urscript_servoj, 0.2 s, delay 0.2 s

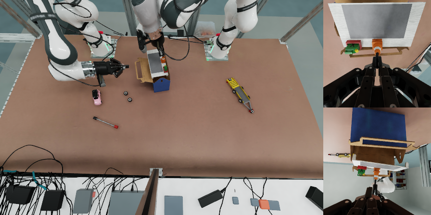R joints 2 2 11 -133 70 98 45, 375 -182 304, -37 86 -35, -92 -39 1, 0. L joints -65 18 7 -89 -2 89 20, 281 30 311, -16 24 -96, -97 -20 11, 7. Camera 839 28 932, -32 0 -95, -2 100 1
servoj([0.0327, 0.0323, 0.1982, -2.3127, 1.2141, 1.7059, 0.7867]) # right
rq_move(255) # right
servoj([-1.1393, 0.3071, 0.1253, -1.5492, -0.0380, 1.5612, 0.3488]) # left
rq_move(234) # left

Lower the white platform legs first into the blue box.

servoj([-1.1391, 0.2772, 0.1255, -1.6440, -0.0369, 1.6401, 0.3588]) # left
rq_move(255) # left
